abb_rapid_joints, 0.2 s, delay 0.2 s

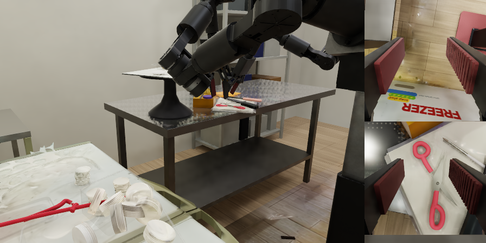R joints -45 76 94 -76 20 89 12, 716 -203 94, 46 10 -88, 18 -98 -1, 54. L joints 22 79 -63 -88 -60 112 5, 454 134 170, 4 -23 -97, -98 -17 0, 49. Camera -324 926 394, 75 -59 -29, -62 -79 -1
T_ROB_R: MoveAbsJ [-45.1,75.8,94.2,-76.5,20.4,89.1,12.1], vmax, fine, tool0;
T_ROB_R: g_MoveTo 53.6;
T_ROB_L: MoveAbsJ [21.6,79.5,-63.1,-88.4,-60.1,112.4,4.9], vmax, fine, tool0;
T_ROB_L: g_MoveTo 49.0;

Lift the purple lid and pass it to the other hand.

T_ROB_R: MoveAbsJ [-44.9,77.1,93.4,-68.9,20.7,68.7,5.1], vmax, fine, tool0;
T_ROB_R: g_MoveTo 72.7;
T_ROB_L: g_MoveTo 50.0;
